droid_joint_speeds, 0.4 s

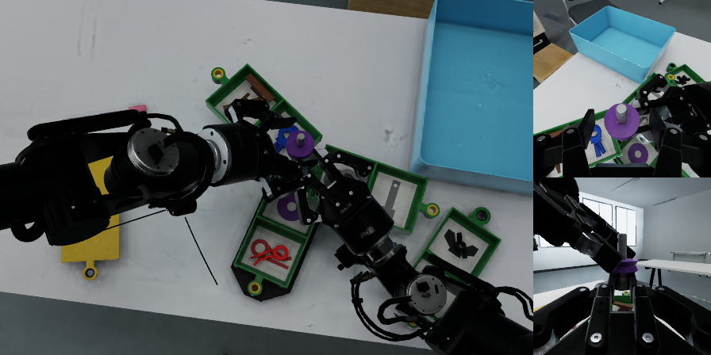R joints 40 -18 0 66 56 53 10, 431 -23 198, 66 72 19, 74 -67 0, 21. L joints -98 24 20 -89 -107 10 0, 435 -19 227, 39 -67 -64, -86 -51 0, 65. Camera 174 -2 1019, 25 3 -97, 11 -99 0

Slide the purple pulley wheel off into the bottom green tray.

[0.00, 0.00, 0.00, 0.00, 0.00, 0.00, 0.00, 1.00, 0.00, 0.00, 0.00, 0.01, 0.00, 0.00, 0.01, 1.00]
